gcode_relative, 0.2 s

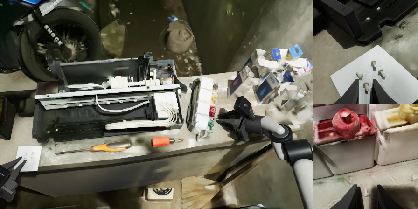R 511 -250 12, 43 71 -56, 86 -51 0, 18. L 399 364 17, 83 -40 -39, -53 -79 -30, 12. Camera 212 35 713, 46 -9 -88, -7 -100 7

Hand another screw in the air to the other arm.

T1 G91 G1 X1.5 Y0.4 Z1.9 A-0.1 B-0.1 C-0.1 S13.2
T2 G91 G1 X0.0 Y0.0 Z0.0 A0.0 B0.0 C0.0 S12.1
